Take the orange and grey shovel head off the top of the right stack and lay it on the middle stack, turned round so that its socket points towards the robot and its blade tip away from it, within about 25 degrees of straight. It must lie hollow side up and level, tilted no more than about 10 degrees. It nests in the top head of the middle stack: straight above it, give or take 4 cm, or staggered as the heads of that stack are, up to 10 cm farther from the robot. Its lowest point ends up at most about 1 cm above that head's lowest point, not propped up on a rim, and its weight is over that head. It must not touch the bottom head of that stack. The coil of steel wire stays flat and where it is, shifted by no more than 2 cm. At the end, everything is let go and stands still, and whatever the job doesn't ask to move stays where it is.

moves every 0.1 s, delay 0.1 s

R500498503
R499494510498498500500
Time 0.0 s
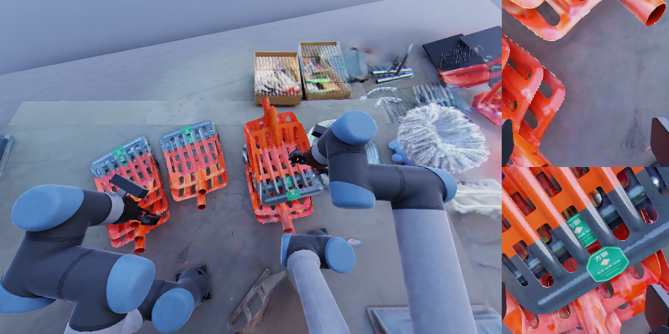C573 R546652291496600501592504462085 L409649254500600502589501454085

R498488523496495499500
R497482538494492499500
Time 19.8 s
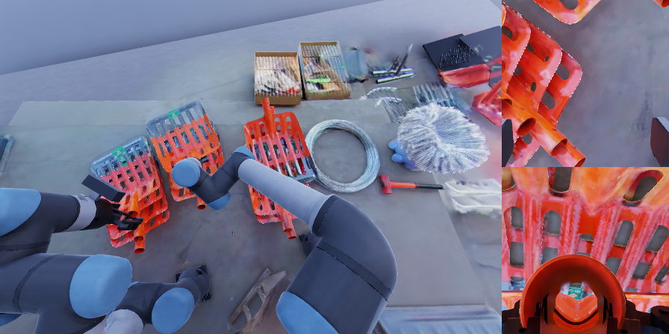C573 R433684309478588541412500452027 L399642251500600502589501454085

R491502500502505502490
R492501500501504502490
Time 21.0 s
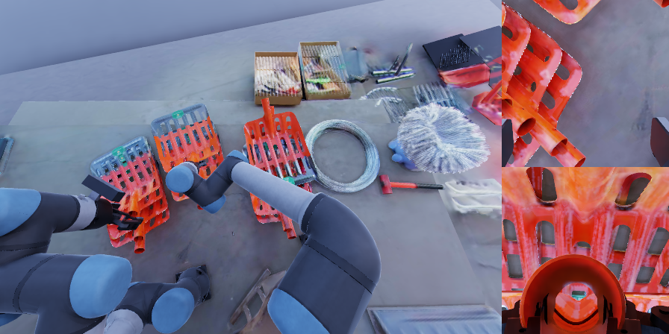C573 R430688307481588543408500460027 L399642251500600502589501454085

R494498502502502501490
R495498502502502501490
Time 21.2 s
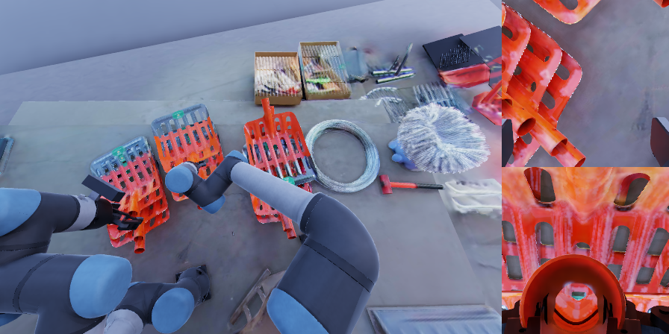C573 R430688307482588543408500461027 L399642251500600502589501454085

R495498502502502502490
R495497502501502502490
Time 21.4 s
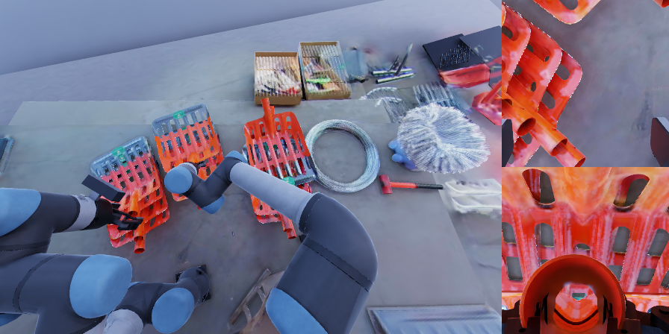C573 R430689307482588544408501461027 L399642251500600502589501454085

R494497503501502502490
R495497503
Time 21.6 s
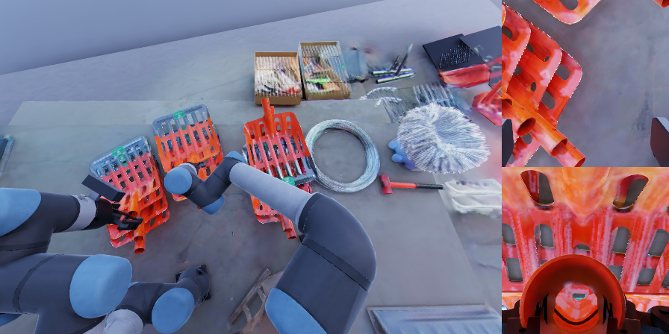C573 R429689306483588544407501462027 L399642251500600502589501454085

R495496503
R496495503
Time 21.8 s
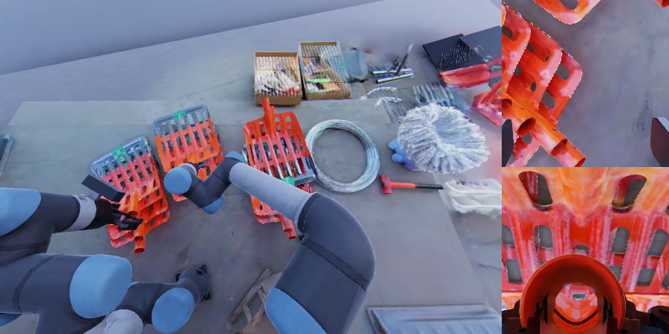C573 R429689306483588544407500463027 L399642251500600502589501454085

R496495503
R497495503
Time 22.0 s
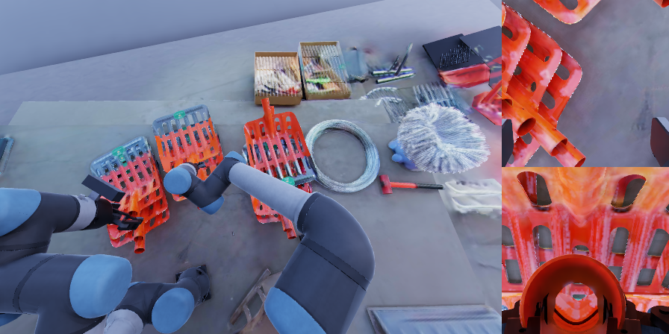C573 R429689306483588544407500463027 L399642251500600502589501454085

R497495503
R498496503
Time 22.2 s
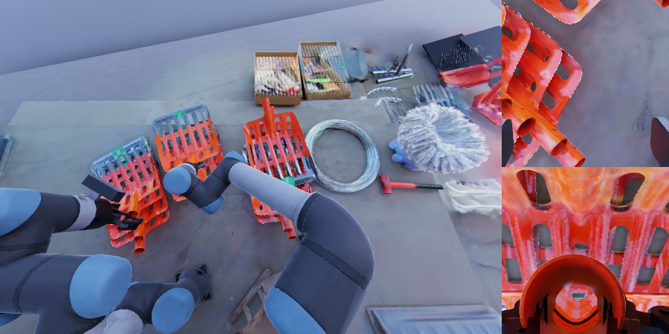C573 R429689307482588544407500463027 L399642251500600502589501454085

R498497502
R499498501
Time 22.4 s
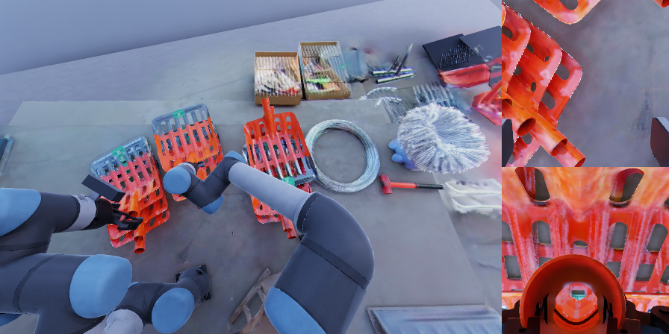C573 R428688307482588545407500463027 L399642251500600502589501454085

hold
hold
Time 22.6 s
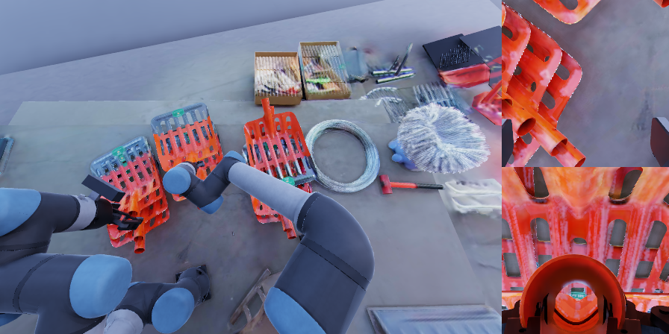C573 R428688307482587545407499463027 L399642251500600502589501454085

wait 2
R500518499
R500550498
R501566497
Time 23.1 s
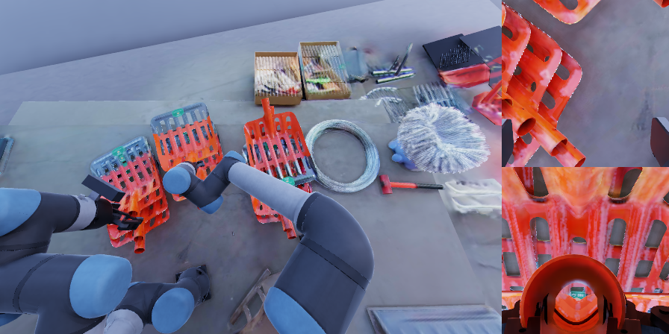C573 R428689307482587545407499463027 L399642251500600502589501454085

R502560497
R503544497
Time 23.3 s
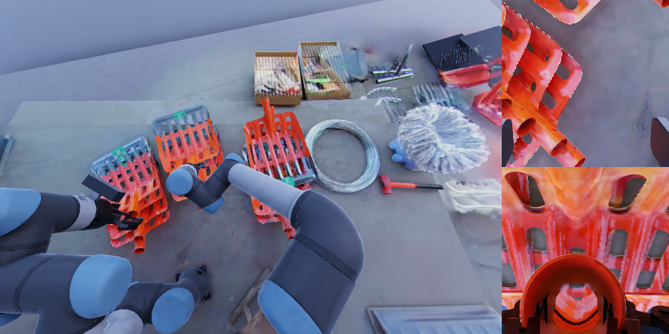C573 R428696307481587545407499463027 L399642251500600502589501454085

R503527497
R502515498
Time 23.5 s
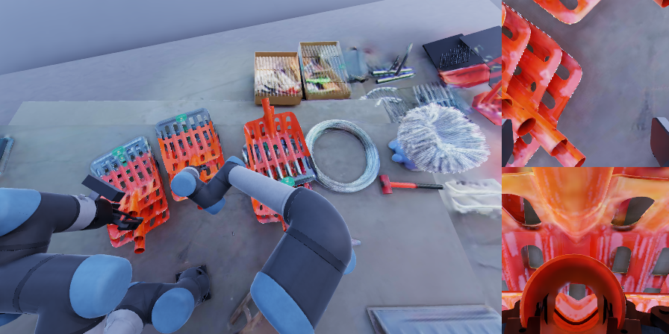C573 R428702307481587545407499463027 L399642251500600502589501454085

R502508498
R502505498
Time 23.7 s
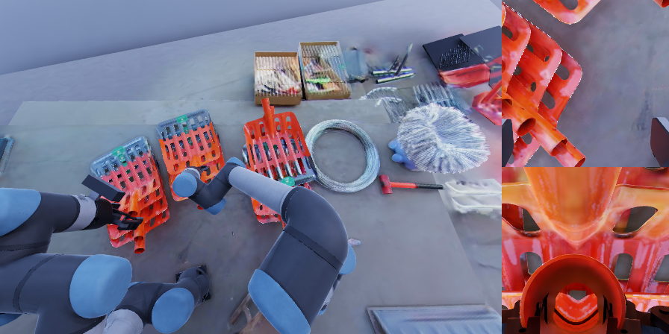C573 R428704307481587545407499463027 L399642251500600502589501454085

R502502499
hold
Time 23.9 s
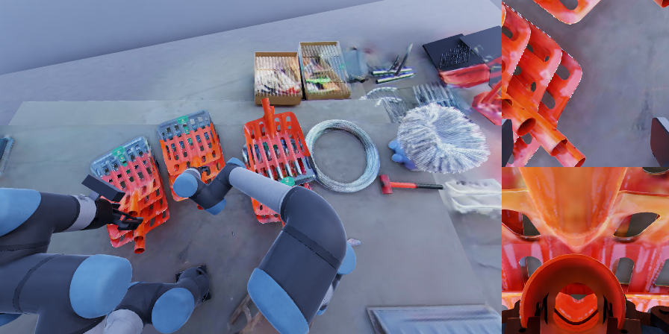C573 R428705307482587545407499463027 L399642251500600502589501454085

hold
R500499500500501500529
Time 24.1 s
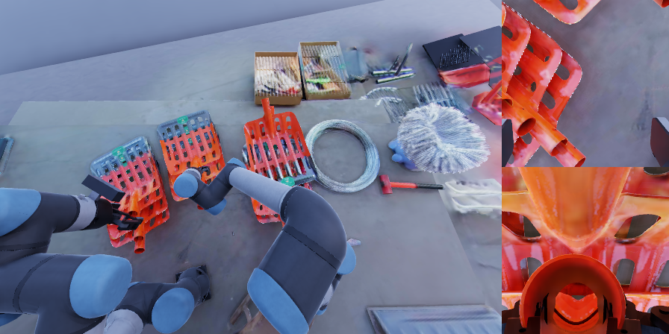C573 R428705307482587545407499463027 L399642251500600502589501454085

R500499500500501500529
R500499500500501500529
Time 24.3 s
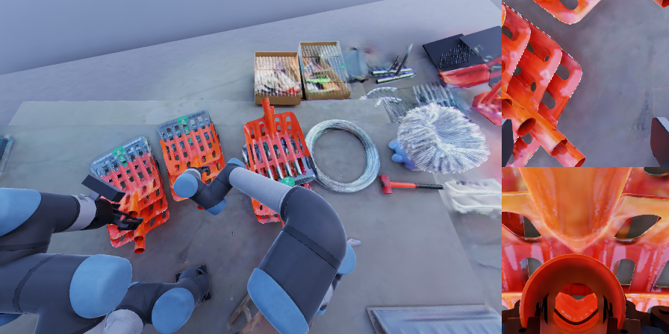C573 R428705307482587545407499463027 L399642251500600502589501454085

R500499500500500500529
R500499500500500500523
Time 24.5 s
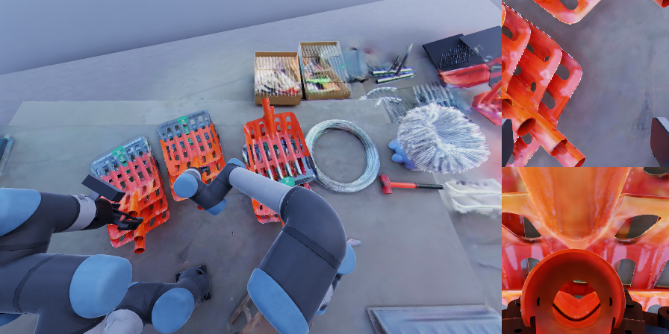C573 R428705307482587545407499464040 L399642251500600502589501454085

R499499500500500500507
hold
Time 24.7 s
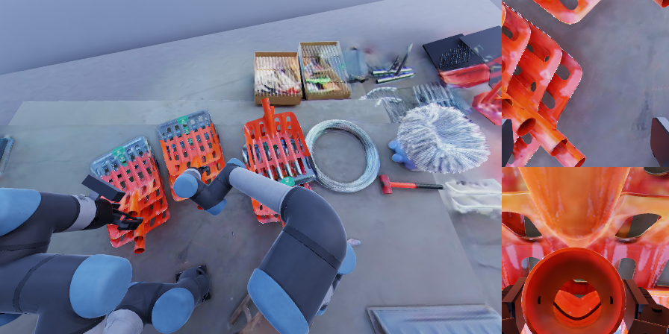C573 R429705307482587545407499464055 L399642251500600502589501454085

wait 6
R501495499
R501489498
R501483498
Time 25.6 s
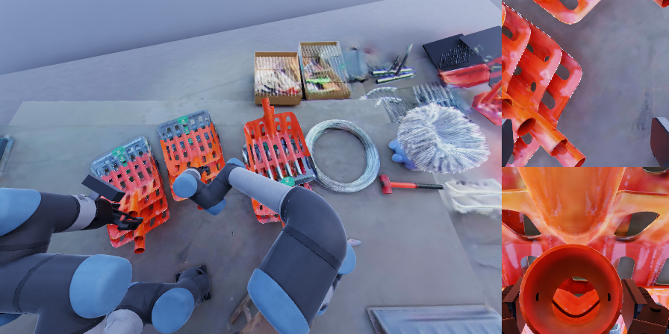C573 R428704307482587545407499464055 L399642251500600502589501454085

R501478497
R501476497
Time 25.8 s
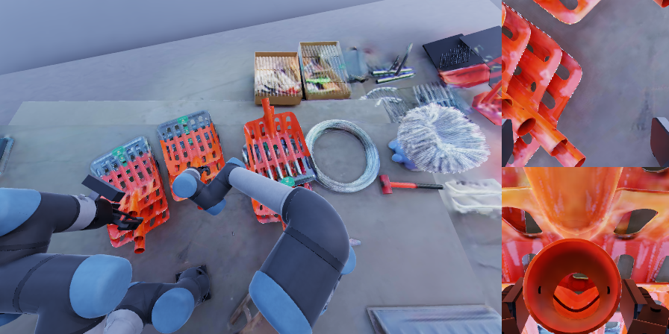C573 R428702306482587545407500464055 L399642251500600502589501454085

R501476498
R501476498
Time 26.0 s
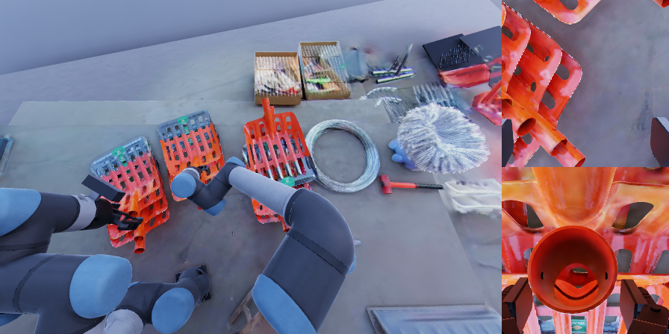C573 R429700306482587545407500464055 L399642251500600502589501454085

R501475498
R501475498
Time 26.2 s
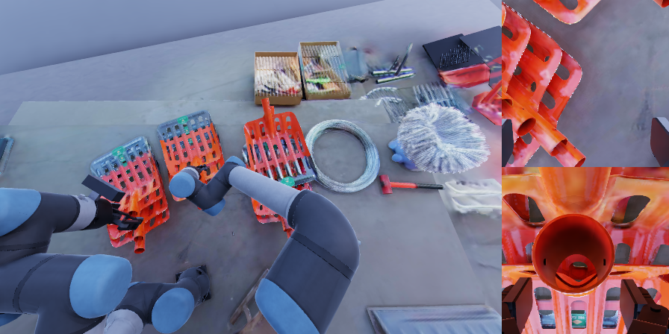C573 R429697306482587545407500464055 L399642251500600502589501454085

R502474498
R502474498
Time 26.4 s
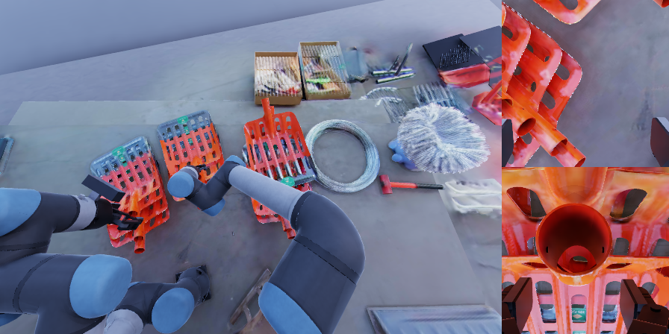C573 R429694306482587545407500464055 L399642251500600502589501454085

R502474498
R501474498
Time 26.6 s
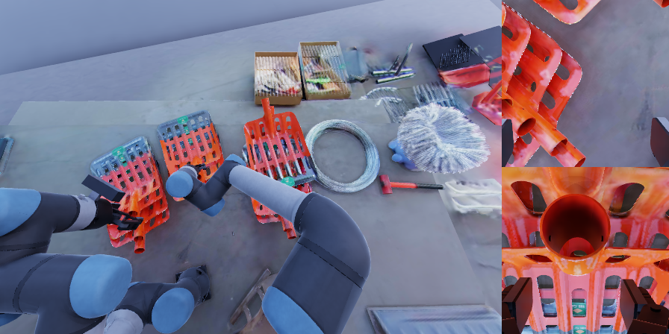C573 R429691305482587545407500464055 L399642251500600502589501454085

R501478498
R501484499
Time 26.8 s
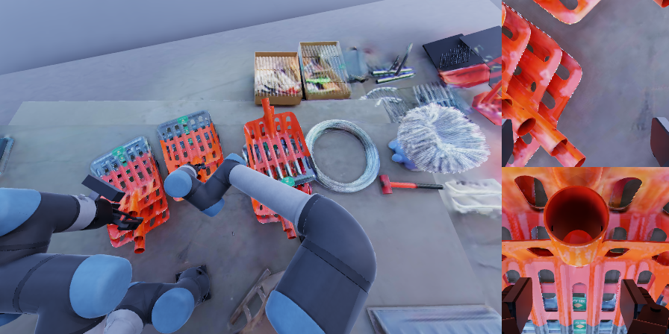C573 R429688305482587545407500464055 L399642251500600502589501454085

R501490499
R500494500
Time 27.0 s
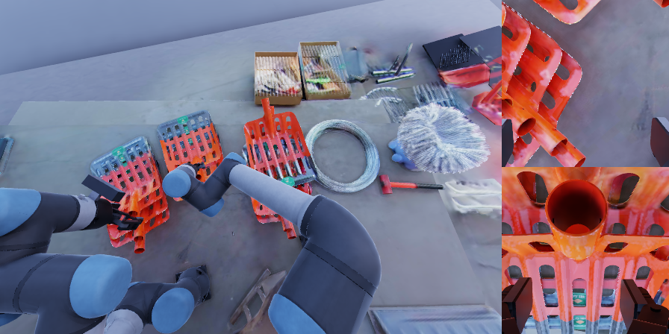C573 R429686305482587545407500464055 L399642251500600502589501454085

R500496500
R500497500
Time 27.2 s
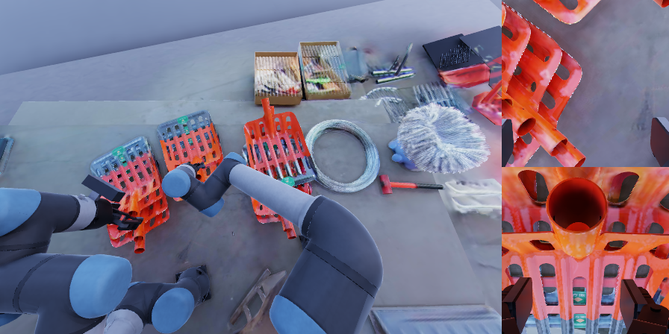C573 R429686305482587545407500464055 L399642251500600502589501454085

R500498500
hold
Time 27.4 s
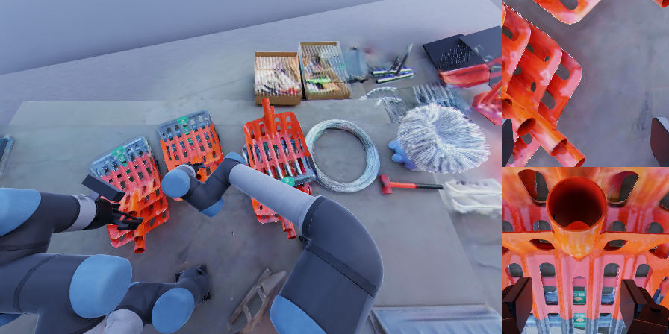C573 R429685305482587545407499464055 L399642251500600502589501454085

hold
hold
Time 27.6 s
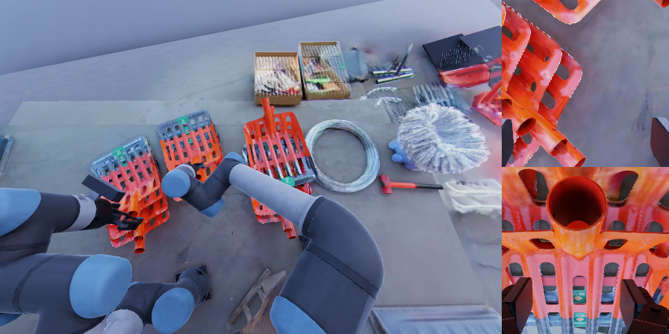C573 R429685305482587545407499464055 L399642251500600502589501454085

hold
hold
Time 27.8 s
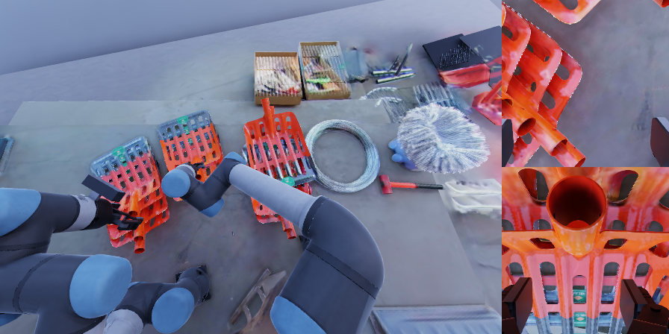C573 R429685305482587545407499464055 L399642251500600502589501454085

hold
hold
